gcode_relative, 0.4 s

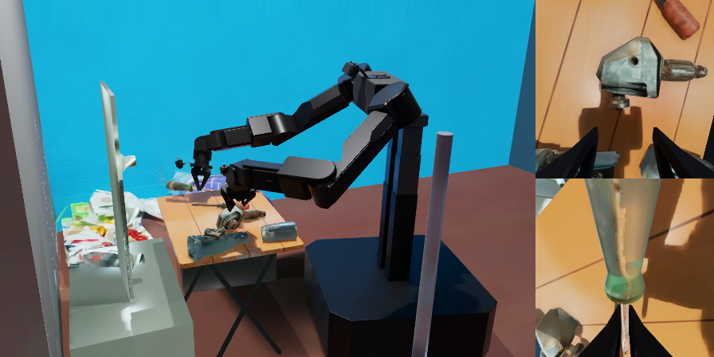R 620 -195 64, 12 35 -93, -25 -89 -37, 7. L 496 103 107, 8 -43 -90, -88 -45 13, 52. Camera 591 1778 817, -11 -93 -34, -99 12 0

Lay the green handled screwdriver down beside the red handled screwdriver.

T1 G91 G1 X20.9 Y23.2 Z0.6 A5.9 B-2.1 C-14.9 S0.0
T2 G91 G1 X0.0 Y0.0 Z0.0 A0.0 B0.0 C0.0 S53.2
